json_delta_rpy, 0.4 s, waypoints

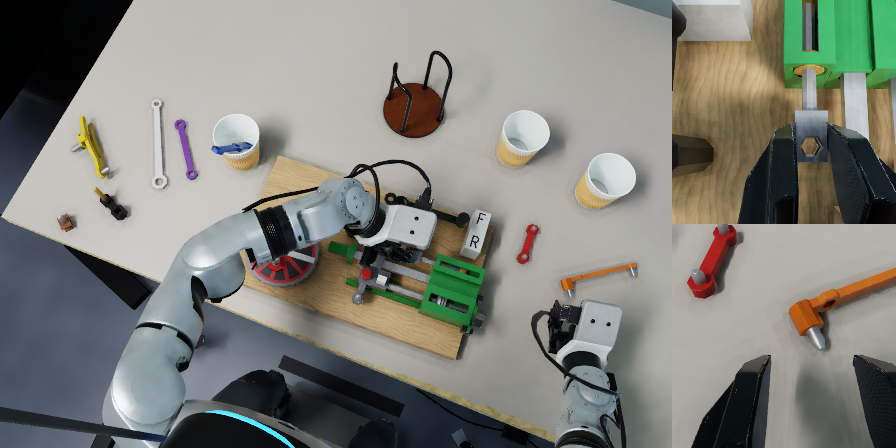R 377 -284 35, 81 20 -55, 25 -97 0, 37. L 345 -38 64, 8 -63 -77, -99 -11 -2, 16. Camera 61 -52 944, 30 14 -94, 43 -90 0

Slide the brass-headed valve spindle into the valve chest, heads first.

{"right": {"position": {"x": 7.9, "y": -0.3, "z": -4.8}, "rotation": {"roll": -0.5, "pitch": 1.2, "yaw": 0.7}, "grip": 0.40}, "left": {"position": {"x": 0.4, "y": -3.8, "z": 0.0}, "rotation": {"roll": 0.0, "pitch": -0.1, "yaw": -0.3}, "grip": 0.39}}
